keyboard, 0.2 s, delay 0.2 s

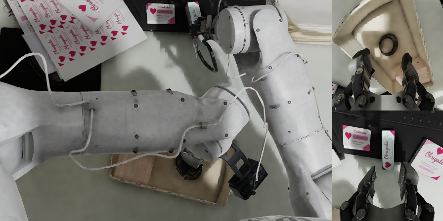R 228 793 398, -10 89 44, 98 0 21, 49. L 202 782 94, 14 98 -12, -67 0 -74, 62. Camera 854, 17 96 24, 98 -18 0

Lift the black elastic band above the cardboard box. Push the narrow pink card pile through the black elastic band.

R> f6 x1 L> f11
